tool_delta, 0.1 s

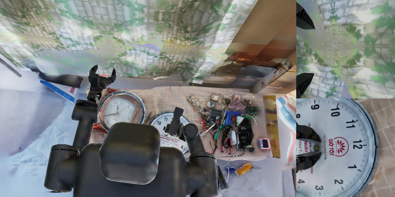R 147 1389 235, 0 100 0, 94 0 -33, 23. L -230 1197 600, 21 23 95, 98 -1 -22, 94. Camera 1420, 1 95 32, 100 -1 0

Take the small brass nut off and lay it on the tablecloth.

R501501497500500500500
